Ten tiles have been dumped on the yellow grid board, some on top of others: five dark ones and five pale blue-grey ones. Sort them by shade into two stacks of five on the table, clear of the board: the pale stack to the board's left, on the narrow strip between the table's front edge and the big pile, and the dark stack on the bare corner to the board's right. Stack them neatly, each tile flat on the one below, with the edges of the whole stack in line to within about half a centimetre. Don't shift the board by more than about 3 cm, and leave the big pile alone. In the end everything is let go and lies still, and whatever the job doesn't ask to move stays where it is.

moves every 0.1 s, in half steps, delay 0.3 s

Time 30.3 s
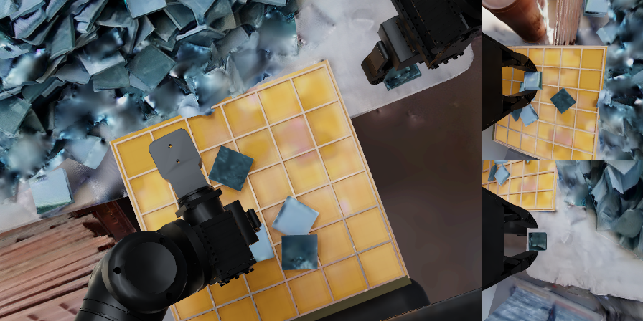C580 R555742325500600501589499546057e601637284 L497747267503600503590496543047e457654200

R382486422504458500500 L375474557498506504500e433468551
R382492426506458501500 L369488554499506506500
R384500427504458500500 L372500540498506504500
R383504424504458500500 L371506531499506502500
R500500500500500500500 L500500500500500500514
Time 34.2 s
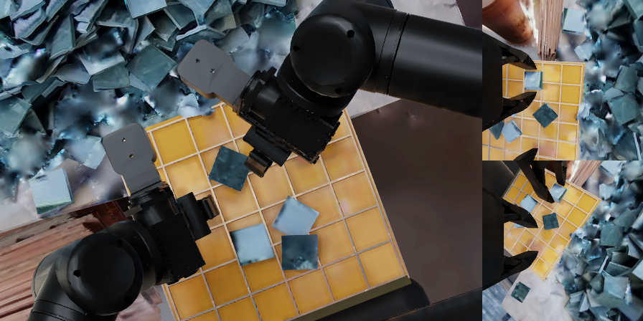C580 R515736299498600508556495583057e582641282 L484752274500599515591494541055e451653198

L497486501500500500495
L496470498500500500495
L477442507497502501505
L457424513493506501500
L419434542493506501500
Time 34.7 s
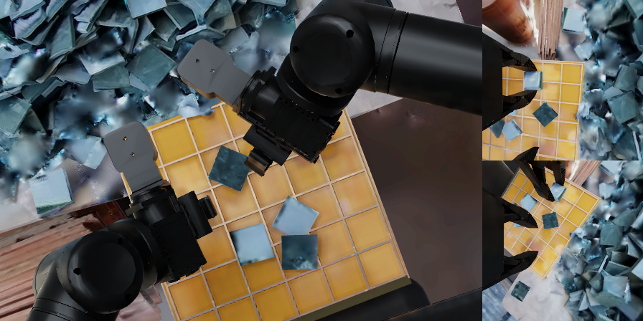C580 R515736299498600508556495583057e583641283 L484749275500599515591494541047e450652200

L393454556493506501500
R486504492500496500500 L371484546492504503500
R474508484500492500500 L367500536492504503500
R444514463503480499500 L377514509489504504500
R427520453505472498500 L386516494492506503500
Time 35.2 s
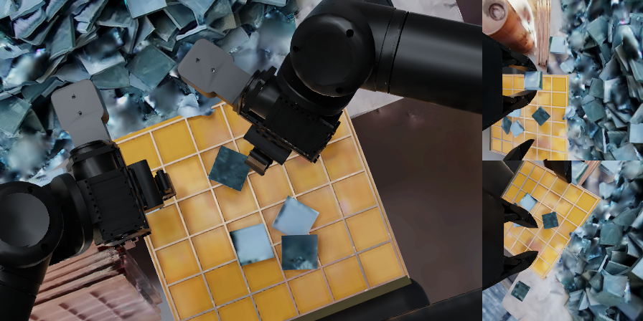C580 R515737299499600508555494583057e580640283 L466737282502600507593496536047e441647206

R435514455503476499500e437494498 L422514482495504502500
R462510474503486499500 L448508483495502502500e490492502
R485506493503494499500 L482504492e502500501
R493502492 L494500499
R496500498
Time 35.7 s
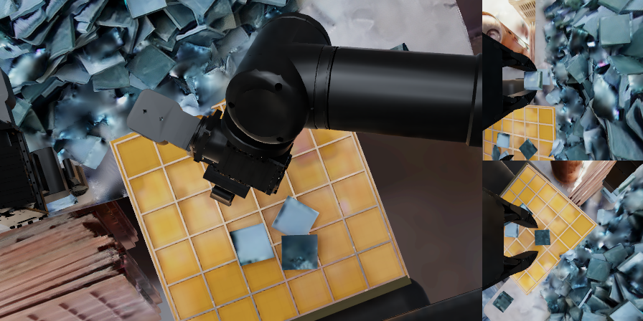C580 R501740291498599511540491591057e569640282 L443741280500600500595499532047e433640214

R496498498
R496498498
hold
R496514498 L498510508
R496530500499498502500 L494520517502500501500
R499536502 L494522517
R502534505 L494522513
R501524503 L497518505499498502507
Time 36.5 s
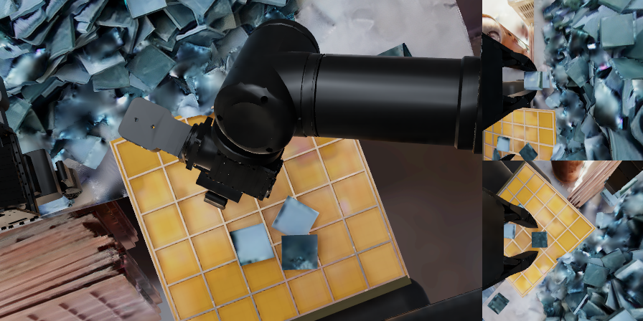C580 R500743290497599510539492592057e566640281 L442743282501600501595499532047e434641215

R502516501 L497510503
R501508503500500500483 L497506501502500501514
R499504502500500500483 L497502501502500501506
R499502502500500500486 L498500499499500502511
R500500500500500500494 L495500497499500502506
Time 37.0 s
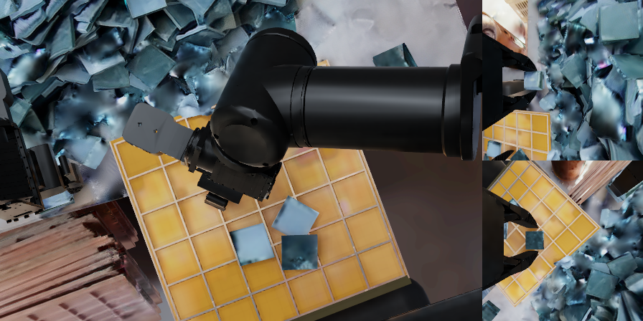C580 R500749291497599510539492592050e564640280 L442746284501600502594499533051e435641218

R504484500500502500495 L501488498
R509470500500502500495 L506478496
R539450516497516501505 L530468487500522500500
R568438529495528502500 L555464481499544502500
R600450555493536501500 L581470478501560503500
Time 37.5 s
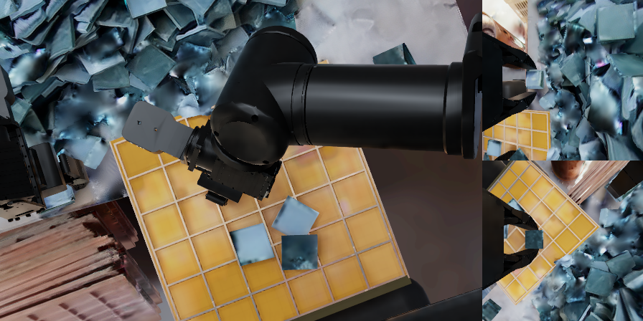C580 R501744291497599510542492591046e571640282 L444743283500600502595499530058e435641218

R609464561492540503500 L590480475501564503500
R620480568495540502500 L594488473501566503500
R620490568495540502500 L597494476503566503500
R620500568493540501500 L601498476502566501500
R620506570495542502500 L602500474502566501500e510486546
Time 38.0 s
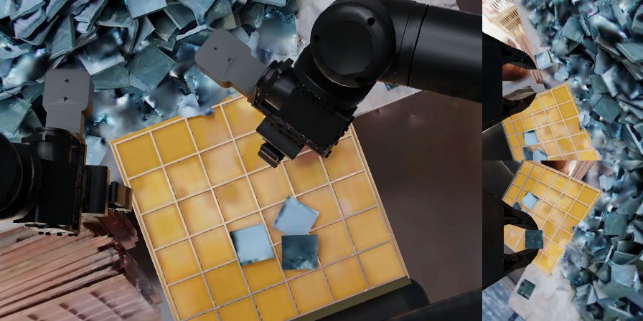C580 R525735304499600506566496575046e591639284 L461738277499600502599501484058e435640218

R615514566496540500500 L598504474501568503500e515482558
R608520558494534499500 L597508476502568505500
R570520539496524500500 L597510476503568503500
R545518527498516499500 L597514472501566503500
R516510509500508500500 L583520477501562503500
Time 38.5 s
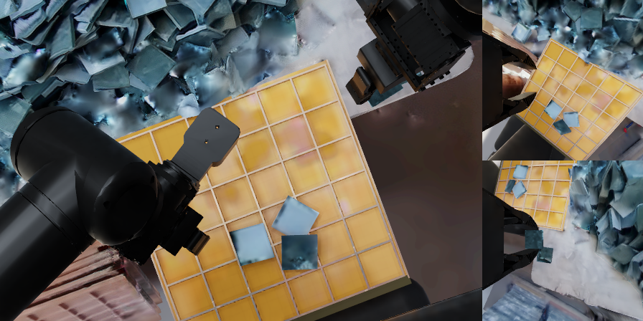C580 R555738321498600500588501547046e608634284 L490739270499600504568503427058e440638230

R509504504 L577522480501558503500e556480565
L543522489502540505500
L520520496503524503500
L500512500501510503500
hold
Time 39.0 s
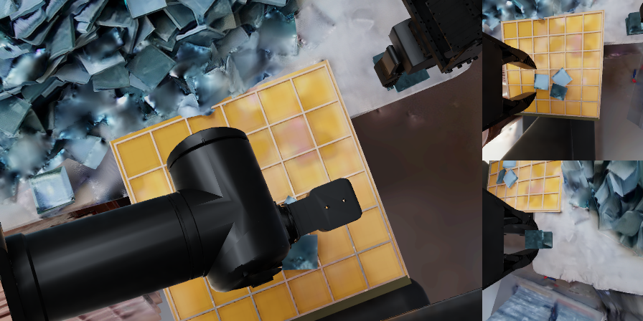C580 R559740323499600500591501542046e610633285 L509744265500600504529504405058e450636241

L498500504
hold
hold
R498510510 L497516503500496496500
R493520521499498502500 L494530504501494489500
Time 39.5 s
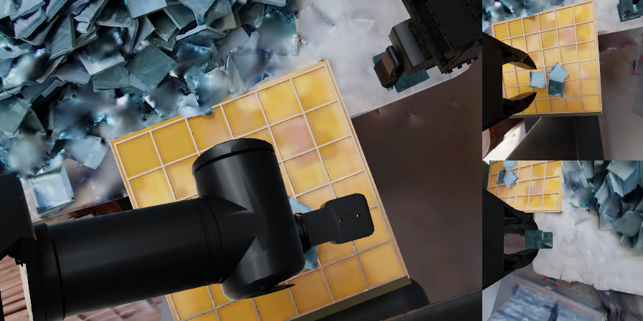C580 R559740323499600500591501542046e608633285 L510746265500600505526505403058e452635243

R489524519 L487538500501494494500
R492522512 L488538497499496497500
R497518503498500499507 L500526496
R499512502 L499516497e502514486
R499506502500500500514 L502508496501500498483e500512485
R498502499500500500506 L501504494498498499483
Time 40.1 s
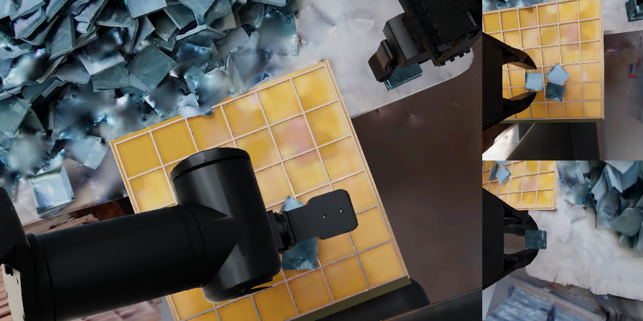C580 R557745326498600499590502543046e605633287 L508753266504600505529504404058e451636241

R499500497500498500510 L496502498500498500487
R498500499500498500505 L500500500500498500494
R498488495 L498488499500500500495
R498478490 L496478500500500500495
R483468466502506501500 L477454512500478500505
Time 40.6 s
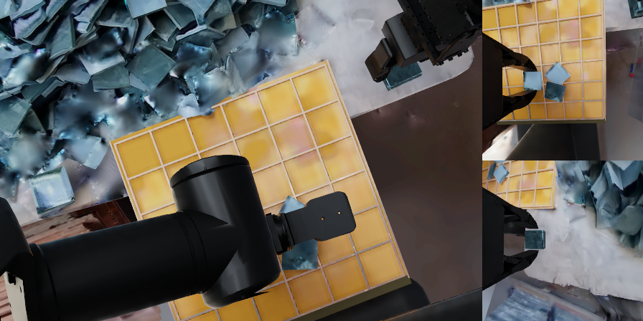C580 R557745327498600500590502543056e605634286 L508754266505600505529504404047e450637239

R470462440504512502500 L458438520498454499500e456510456
R456474414503512503500 L436440534498442499500e453514443
R452482408505514504500 L427450535497436497500
R447490399505514504500 L413464541496434498500
R450496398505514504500e511538424 L407476539496436498500
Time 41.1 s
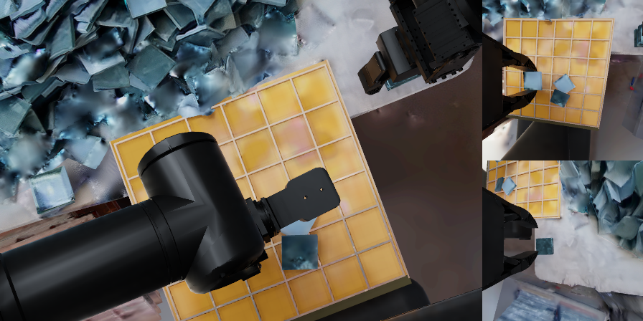C580 R552738317498600503593501536057e611636279 L500743269503600505552503415047e444638234

R446500396505516504500e500540419 L402484536498434499500
R446502396503516503500 L396490534497434501500e474494475
R447506399503516503500 L397498528496434500500e473488483
R446510398503514503500 L390500529496436500500
R447514394503514503500 L390504520496436500500
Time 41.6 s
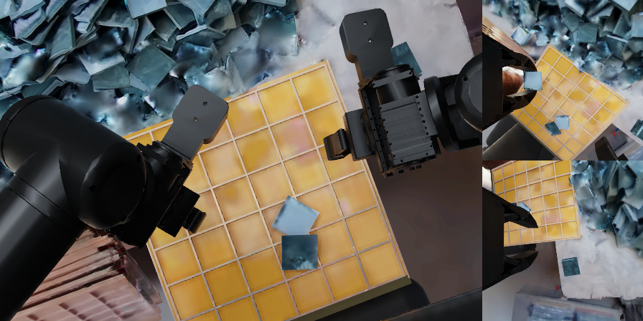C580 R539737291497600510598501520057e613645260 L475736279502600504593500463047e437640222

R447514394503514503500 L389510511496436500500
R452520403503514503500 L400514498497440501500
R455522411503512503500 L407516486497444501500
R472524441502510501500e470512445 L438516481496460500500
R483522461e476508465 L460510482497476501500
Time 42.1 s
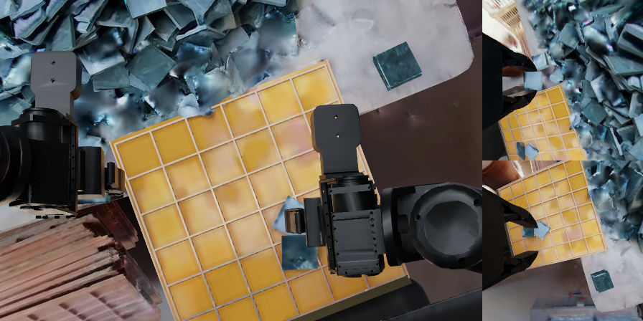C580 R527740268496599515600503506057e608651244 L449737283500600502598499518047e433639218

R494514489 L486504492500490500500
R499504497 L492502494
hold
hold
hold
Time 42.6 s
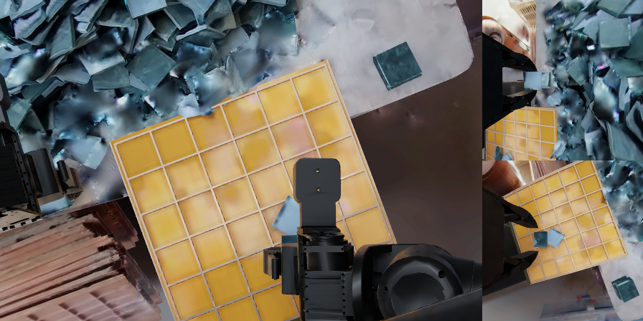C580 R524744262497599515600503503057e603653236 L443739280500600501595500532047e432639215

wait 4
R497516503 L498510510
R496530505 L493522519498500499500
R499536506 L498524519
R499534506 L500520515
R500524504 L501516507498500499507
R500516504 L505510504
R499508502500502500485 L504506502500500500514
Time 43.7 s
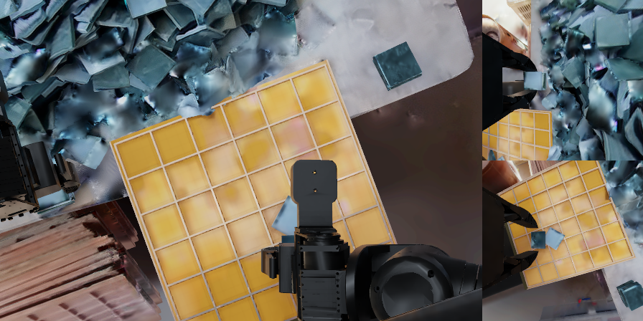C580 R523750262496599515600504503057e601653236 L441744283500600500594500533047e433639218

R499504502500502500485 L504504502500500500506
R499502502500500500488e500500513 L505500503500500500511
R500502500500500500495e501500516 L506500501500500500506
R504486502 L513486501501502498500
R505472503 L518472499
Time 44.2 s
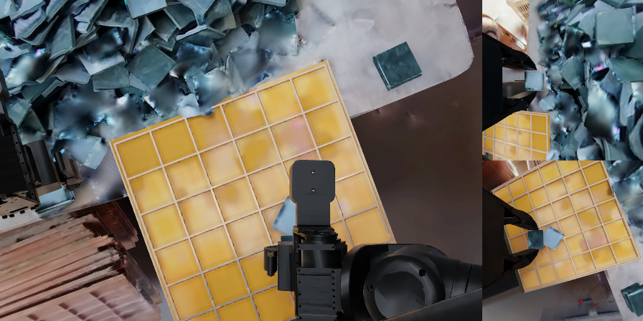C580 R523752262496599515600504502047e601654237 L441745283500600499594501533056e434639219

R516448527493492497500 L552464493502516501500
R527434552486486496506 L586464485505528504500
R535434602488484497500 L627474481506538501500
R541446616485482495500 L638486477506540501500
R549462628485482495500 L645494476505540503500
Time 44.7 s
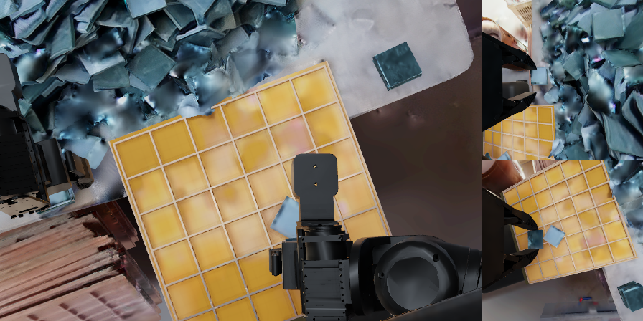C580 R527742268498600507600501509047e604651247 L453737282498600502598502521058e436641217

R552474632487484494500 L645500476505540503500
R558484628485484493500 L645504476505540503500
R558488628484482492500 L642506477505540503500
R566494629484484492500 L642512477505542503500
R569498624484484492500 L638516477505542503500
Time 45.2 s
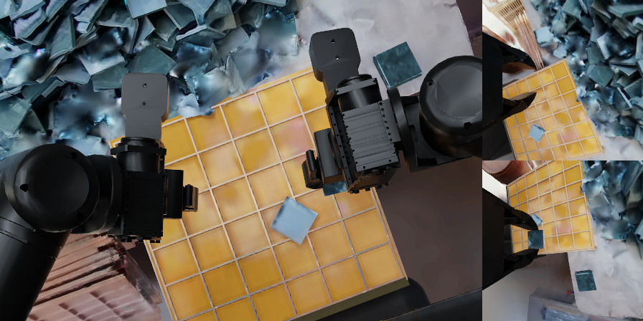C580 R537735292501600492597501525047e605644268 L484737278496600508599504490058e445647216

R571502605484484492500 L629520478505538503500
R569504593485486493500 L616524483505534503500
R558506560490492493500 L578524489504524502500
R542502537496496494500 L544520496501514503500
R521502512 L511514501501506503500
